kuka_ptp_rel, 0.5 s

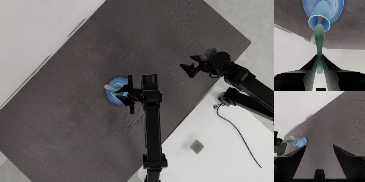R joints 3 53 44 -28 -11 30, 299 -253 190, 76 23 -60, -14 -85 -50, 86. L joints -46 130 128 -78 -56 89, 433 79 197, 65 52 -55, -71 68 -20, 15. Camera 340 51 1092, 4 -5 -100, -73 -68 0

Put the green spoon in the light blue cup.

R: GRIP(87.6)
L: PTP_REL {A1 0.03, A2 -1.65, A3 -15.66, A4 14.44, A5 -0.07, A6 0.35}
L: GRIP(0.0)
